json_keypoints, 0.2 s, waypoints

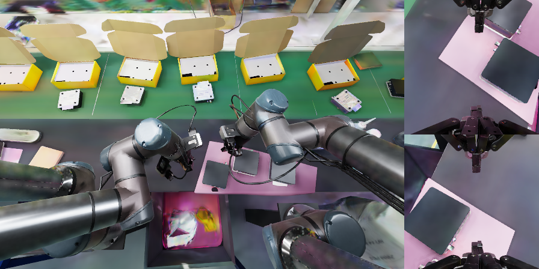R 288 -88 86, -13 31 -94, 96 28 -4, 0. L 245 51 84, 4 -25 -97, -96 -28 3, 0. Camera 72 5 750, 39 0 -92, 0 -100 0
{"right": {"points": [302.9, -126.1, 198.9, 277.8, -91.3, 86.4, 297.4, -85.6, 85.6]}, "left": {"points": [240.4, 80.8, 200.4, 235.4, 47.9, 84.6, 254.9, 53.7, 83.9]}}

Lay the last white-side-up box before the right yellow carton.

{"right": {"points": [309.4, -103.8, 199.5, 284.9, -68.7, 86.9, 303.7, -61.8, 86.8]}, "left": {"points": [232.8, 99.4, 202.5, 233.3, 67.4, 86.4, 252.0, 74.4, 86.2]}}
